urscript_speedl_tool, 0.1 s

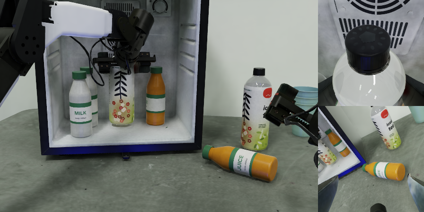R 229 169 541, -11 22 97, 86 51 -2, 88. L -109 143 967, -24 50 83, 96 1 27, 66. Camera 346, 0 25 97, 100 0 0

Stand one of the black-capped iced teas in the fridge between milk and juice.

speedl(in_tool([0.000, 0.000, 0.000, 0.00, 0.00, 0.00]), a=5) # right
rq_move(0) # right
speedl(in_tool([-0.003, 0.001, 0.002, 0.00, 0.00, 0.00]), a=5) # left
rq_move(83) # left
